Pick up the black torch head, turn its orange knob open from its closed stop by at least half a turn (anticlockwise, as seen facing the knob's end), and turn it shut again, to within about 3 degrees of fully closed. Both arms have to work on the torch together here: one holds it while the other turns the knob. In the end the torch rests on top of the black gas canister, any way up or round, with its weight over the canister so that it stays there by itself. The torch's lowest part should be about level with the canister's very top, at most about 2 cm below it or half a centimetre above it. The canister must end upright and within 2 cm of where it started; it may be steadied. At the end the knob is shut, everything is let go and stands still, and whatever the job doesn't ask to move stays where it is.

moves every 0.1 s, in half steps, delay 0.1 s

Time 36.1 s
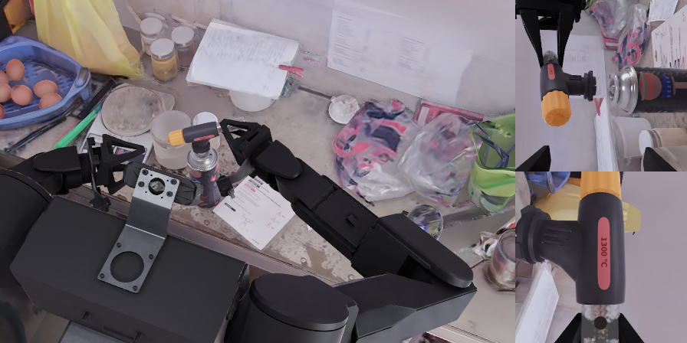C558 R483790459429509570485401498020e573769374 L446801446594516529487598487059e343771384

hold
hold
hold
hold
R500500504
R501502508
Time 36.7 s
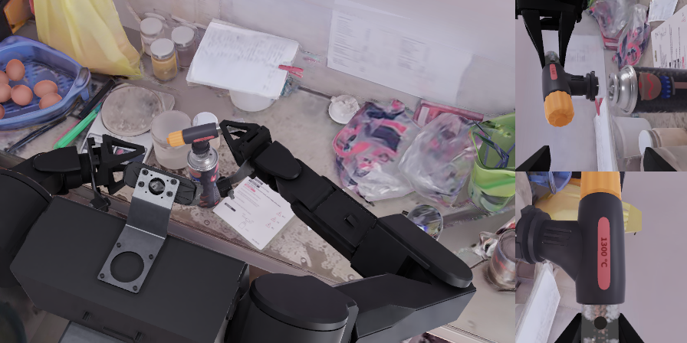C558 R483791459429509570485401498020e573769375 L446801446594516529487598487059e343771384

R501506508
R502510506
R503512503
R503516501
R503512501
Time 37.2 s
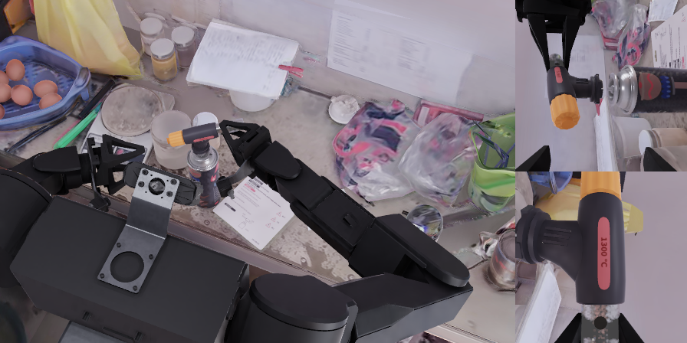C558 R483793460429509570485401498020e572770375 L446801446594516529487598487059e343771384

R501508502
hold
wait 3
R500502500
hold
R502506499
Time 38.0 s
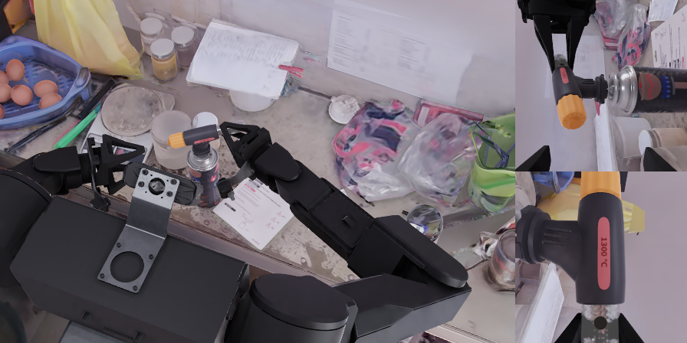C558 R483794460429509570485401498020e571770375 L446801446594516529487598487059e343771384

R500506500
R500510500
R500512500
R500512500
R500512500
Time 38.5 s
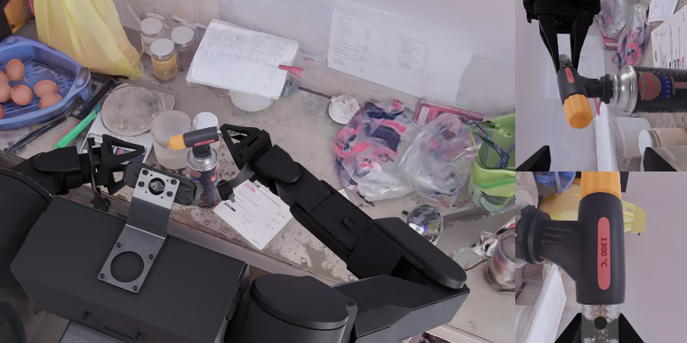C558 R483796460429509570485401498020e571771375 L446801446594516529487598487059e343771384

R500508500
R500504500
R500504500
R500504500
hold
R500504500
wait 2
R502504499500500500540
R502502499500500500540
